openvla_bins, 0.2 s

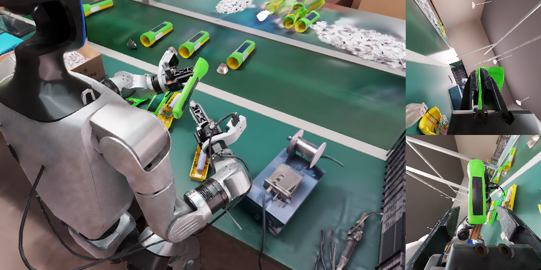R -16 -58 707, -40 -79 47, 18 43 88, 64. L -8 -172 786, 95 -22 -20, -29 -45 -85, 3. Camera 629, 0 -67 -74

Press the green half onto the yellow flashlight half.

126 128 130 129 124 131 198 128 127 128 125 134 126 0
